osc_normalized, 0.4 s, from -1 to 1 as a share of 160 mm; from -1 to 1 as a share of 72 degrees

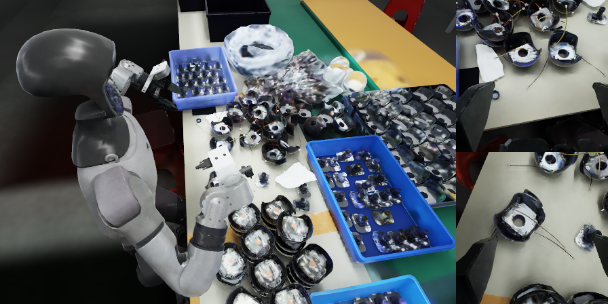R 226 -52 142, 12 69 -72, 98 4 20, 81. L 164 272 169, 74 -33 -59, -38 -92 3, 81. Camera 105 -407 697, 21 61 -77, 94 -33 0

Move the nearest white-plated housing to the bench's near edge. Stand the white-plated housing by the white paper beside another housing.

[-0.116, 0.154, -0.144, -0.154, -0.066, 0.242, -1.00, 0.000, 0.000, 0.000, 0.000, 0.000, 0.000, -1.00]
